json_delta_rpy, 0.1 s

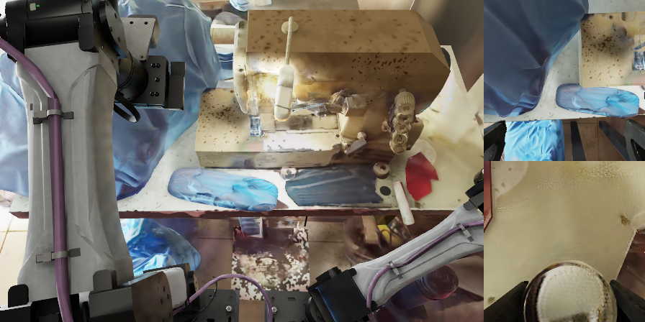R 297 -544 41, 48 16 -87, 37 -93 3, 59. L 276 171 329, 50 1 -87, -1 -100 -2, 90. Camera -80 0 714, 52 4 -85, 3 -100 -2

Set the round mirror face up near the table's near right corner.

{"right": {"position": {"x": -0.1, "y": -0.5, "z": -2.7}, "rotation": {"roll": 0.0, "pitch": 0.0, "yaw": 0.2}, "grip": 0.53}}
